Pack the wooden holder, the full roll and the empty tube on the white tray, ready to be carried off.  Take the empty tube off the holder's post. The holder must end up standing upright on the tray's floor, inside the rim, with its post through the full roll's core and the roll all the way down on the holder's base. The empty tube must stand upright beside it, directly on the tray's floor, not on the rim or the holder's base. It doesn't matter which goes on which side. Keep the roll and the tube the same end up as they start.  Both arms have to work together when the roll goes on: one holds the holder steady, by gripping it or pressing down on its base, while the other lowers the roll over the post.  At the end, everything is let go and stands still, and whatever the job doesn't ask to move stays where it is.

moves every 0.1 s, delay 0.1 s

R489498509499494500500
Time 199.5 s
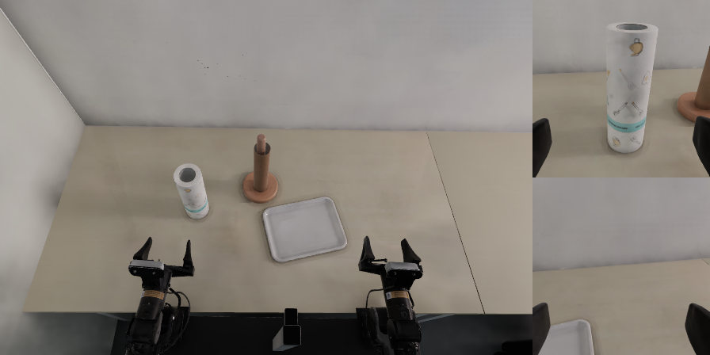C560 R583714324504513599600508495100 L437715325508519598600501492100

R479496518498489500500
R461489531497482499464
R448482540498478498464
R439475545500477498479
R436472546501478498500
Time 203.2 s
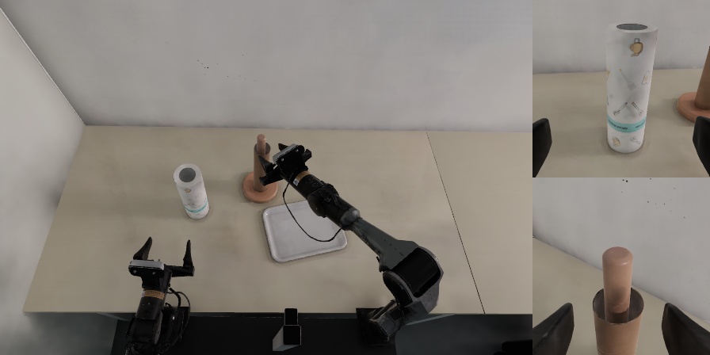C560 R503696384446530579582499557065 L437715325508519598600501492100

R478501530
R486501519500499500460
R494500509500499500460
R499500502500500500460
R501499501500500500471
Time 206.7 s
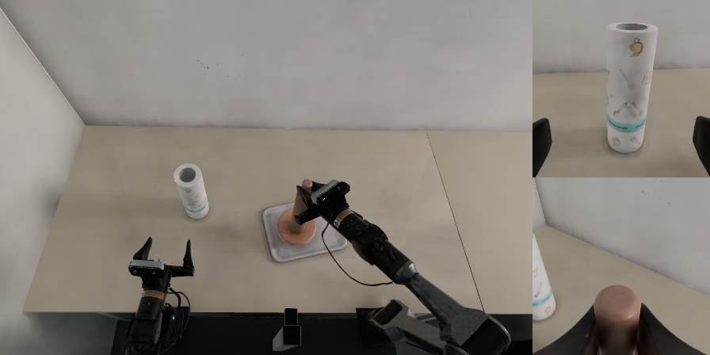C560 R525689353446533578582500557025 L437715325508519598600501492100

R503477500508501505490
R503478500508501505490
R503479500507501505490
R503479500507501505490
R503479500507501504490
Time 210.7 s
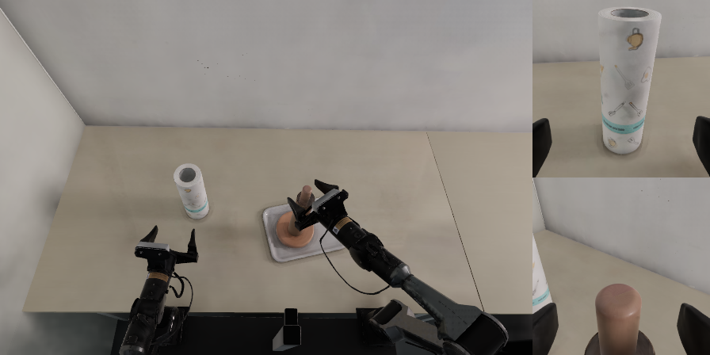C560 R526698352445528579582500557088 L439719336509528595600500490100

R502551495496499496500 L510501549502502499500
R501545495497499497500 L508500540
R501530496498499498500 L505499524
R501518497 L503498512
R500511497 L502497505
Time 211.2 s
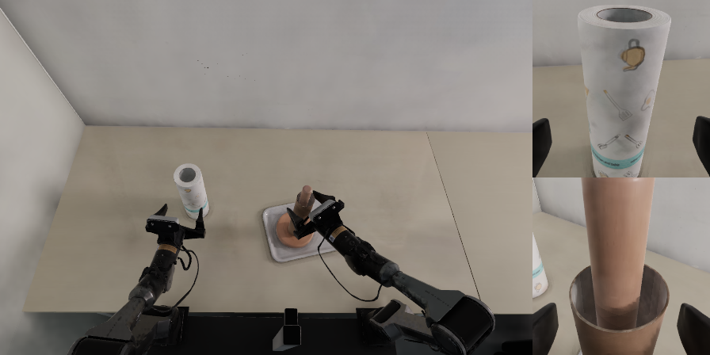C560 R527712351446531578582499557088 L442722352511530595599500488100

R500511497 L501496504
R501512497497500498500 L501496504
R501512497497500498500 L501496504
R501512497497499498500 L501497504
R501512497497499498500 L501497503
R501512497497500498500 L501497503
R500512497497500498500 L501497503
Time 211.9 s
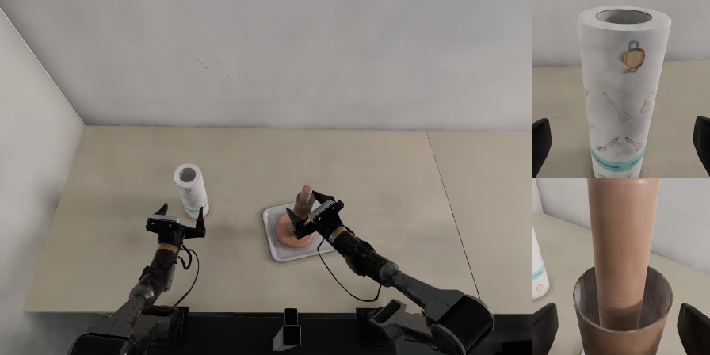C560 R526712351445530578582500557088 L442722353511529595599500488100

R501512497498500498500 L501497503
R501512497497500498500 L501497503
R501512497497499498500 L501497503
R501512497497499498500 L501497503
R501512497497500498500 L501497503
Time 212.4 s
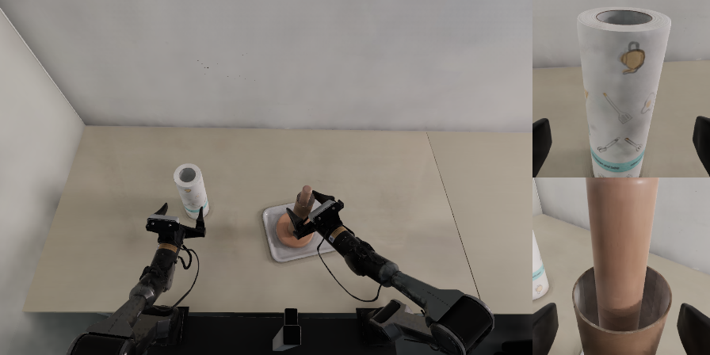C560 R526712351446530578582500557088 L442722353511529595599500488100

R501512497497500498500 L501497502
R502512497497500497500 L501497502
R502512497497500498500 L501498502
R502512497497500498500 L501498502
R501512497497500498500 L501498502
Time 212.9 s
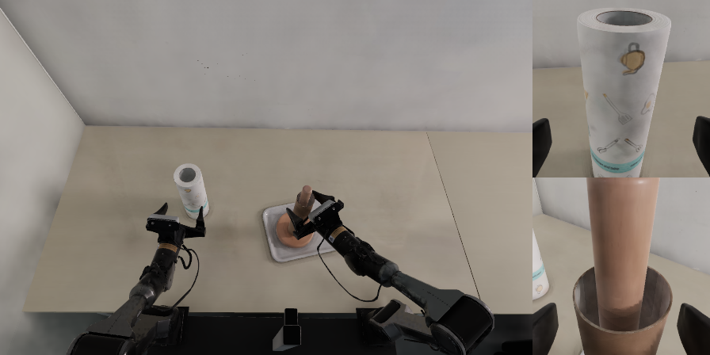C560 R527712351446530578582499557088 L442722353511529595599500488100

R501512497497500498500 L501498502
R502512497497499498500 L501498502
R502512497497499498500 L501498502
R501512497497500498500 L501498502
R502512497497500498500 L501498502
R502512497497500497500 L501498502
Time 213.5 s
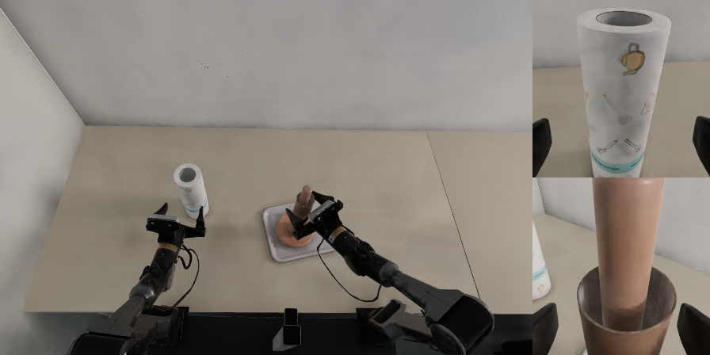C560 R526712351445530578582500558088 L442721353511529595599500488100

R502512498497500498500 L501498502
R502512498497500498500 L501498502
R504514498497501498500 L502498515
R506516499497501498500 L503498528
R505515499497501498494 L504497539
R504514498497500498494 L505499544
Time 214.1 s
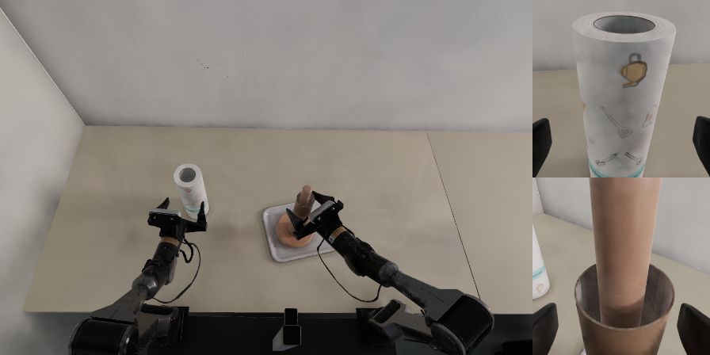C560 R526712351446530578582499557087 L443722359511529595599500488100

R503513498498500498489 L505498543
R503512498498500498489 L504498541
R503512498497500498489 L502499526
R503512498497500498489 L501499512
R503512498497500498489 L500500503500500500494
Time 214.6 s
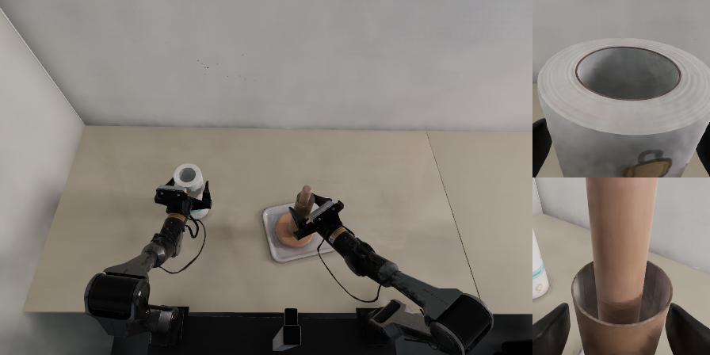C560 R527713351446530578582500557068 L445721374511529595599500488100

R503512498497500498489 L500500500500501500494
R503512498497500498489 L500500501500500500489
R503512498497500497489 L500500501500500500489
R503512498497500497489 L500500500500500500489
R503512498497500497489 L499499500500500500489
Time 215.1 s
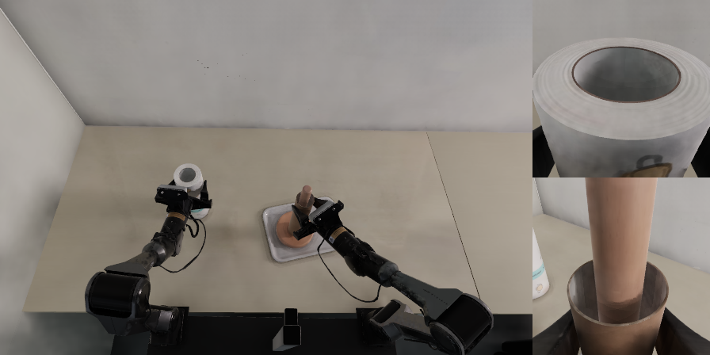C560 R527713351445530578582500557050 L445722374512529595599500488084

R503512498497501498494 L499499500500500500489
R503512498497501498494 L499500500500500500489
R503512498497500497494 L499500500500500500489
R503512498497500497505 L499499500500500501494
R502512498497500498500 L499499500500500501494
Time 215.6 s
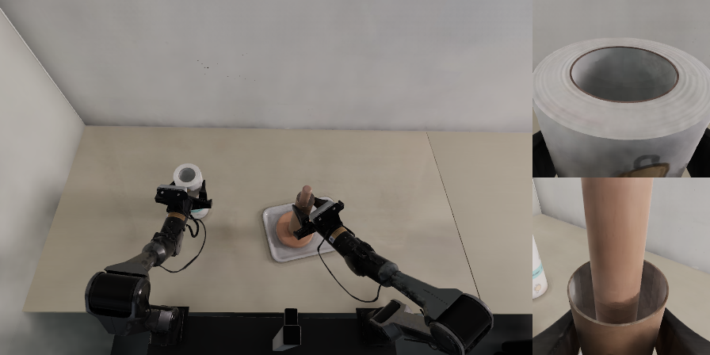C560 R527713351446530579582500557050 L445722374512529595599500488078

R502498497497500498500 L499499500500500500494
R501483497498500498500 L499500500500500500504
R501463498
R501448499
R501441498
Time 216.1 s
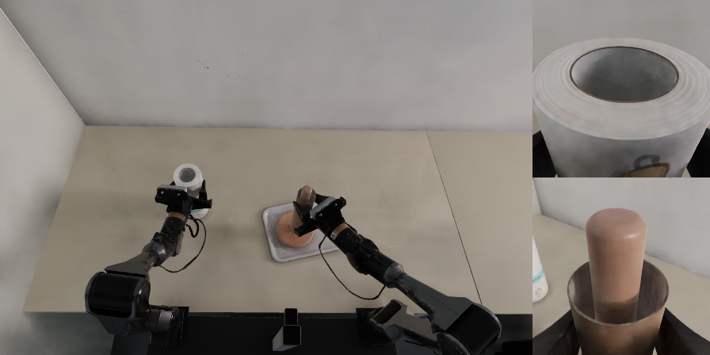C560 R527704352446531579582499557050 L445722374512529595599500488078

R502442497
R502439496
R504435497
R505430497
R505427497
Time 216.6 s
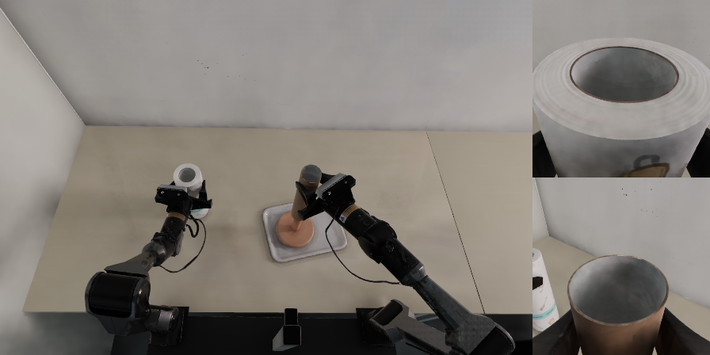C560 R526675352445530578582500557050 L445722374512529595599500488078

R505427497498501499500
R504430499498501498500
R504434501496502497500
R504436503496502496500
R526460518495511497500
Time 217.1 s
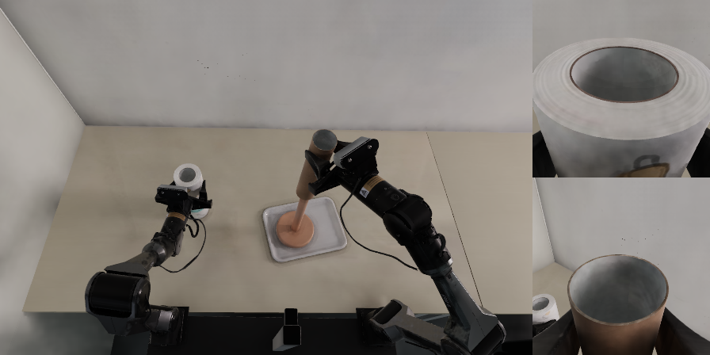C560 R527638350445527579582500557050 L445722374512529595599500488078

R548483533496519497500
R558514543495523497500
R558533545495523497500
R541558535496516498500
R526575523497510499500
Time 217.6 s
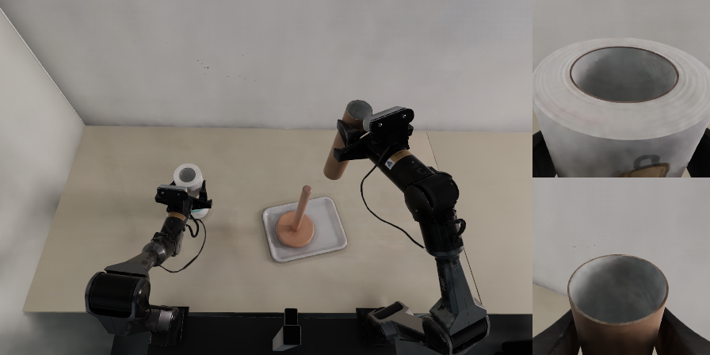C560 R545634362466530589593499536050 L445722374512529595599500488078

R513581511499505500500
R507579505
R505578503
R504578503
R503578503
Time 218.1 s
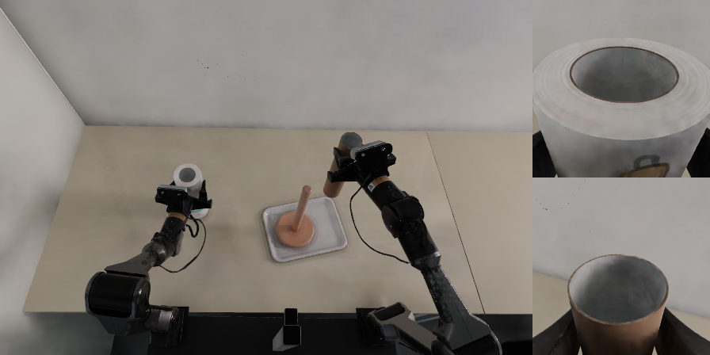C560 R550668366471533590595500531050 L445722374512529595599500488078

R502579502
R501569501
R501561501501500500500
R502553502
R502548502
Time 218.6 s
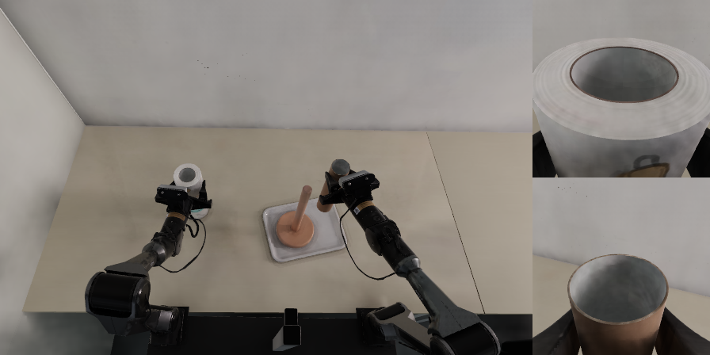C560 R550696366471531590595500531050 L445722374512529595599500488078

R501544501
R501542500
R501530499
R501518498
R501510498
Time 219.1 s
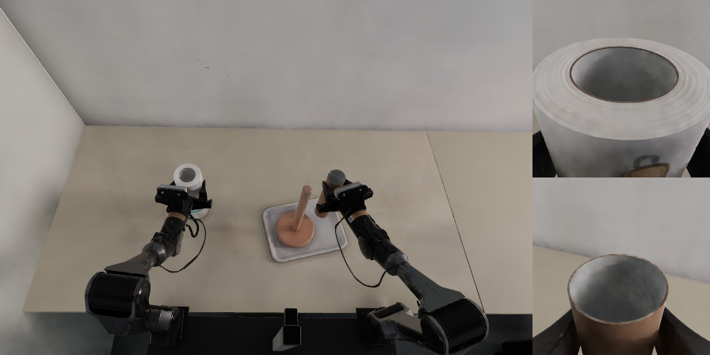C560 R550710367471530591595499530050 L445722374512529595599500488078

R501509498
R501510498
R501510498
R500510498
R500510497
R500510497
R501510498
R501510498
R501510498
R500510498
R501517498 L500486500
R501525498497500499500 L500472500
R501529498496500500500 L505450499501502500500
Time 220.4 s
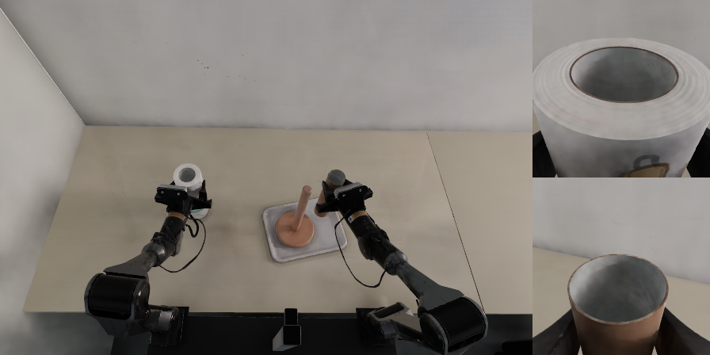C560 R550710368471529591595499530050 L445720374512530595599500488078

R501529497496500500500 L511432499503503500500
R501527497497500500500 L522425495503506500500
R500526497 L532426491502510500500
R500520497 L540430488501512499500
R500514496 L543433486500513499500
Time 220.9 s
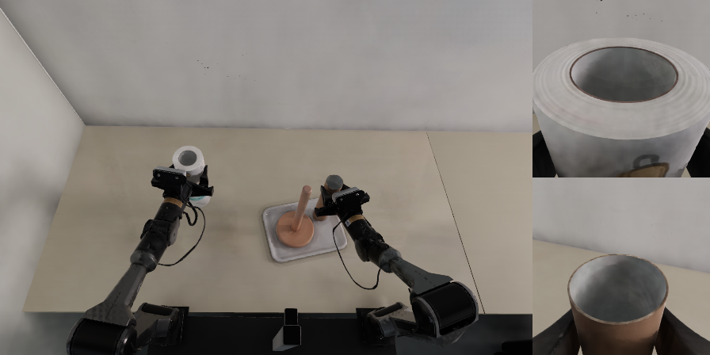C560 R551718368472530591596500529050 L452694373518528594598501481078

R501511496497499499537 L545433485501514499500
R501510496497499499537 L545432485501514500500
R500510495496499499523 L545432485501513500500
R501510496496500499505 L544431484501513500500
R506507484495500498500 L544434485501513500500
